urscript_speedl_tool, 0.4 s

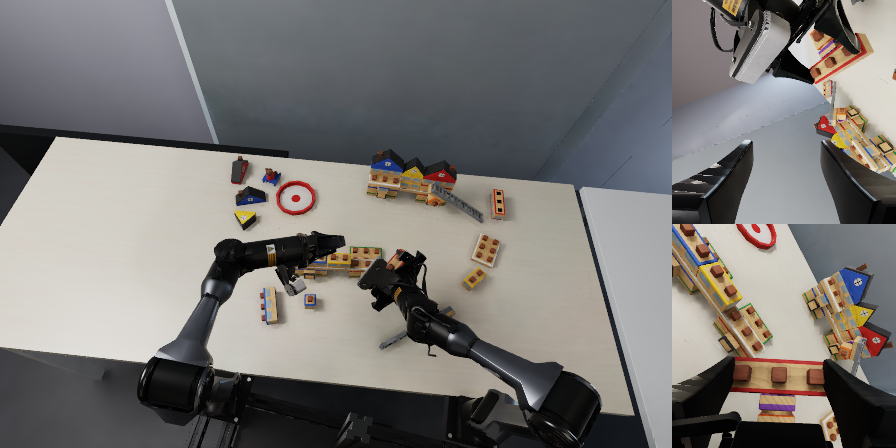R 151 857 395, -12 61 79, 61 -58 54, 77. L 15 754 398, 95 17 27, -24 93 26, 56. Camera 1056, 2 86 51, 100 -3 0

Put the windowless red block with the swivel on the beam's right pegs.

speedl(in_tool([-0.003, -0.005, 0.045, -0.02, -0.11, 0.70]), a=5) # right
rq_move(81) # right
speedl(in_tool([0.000, 0.000, 0.000, 0.00, 0.00, 0.00]), a=5) # left
rq_move(108) # left
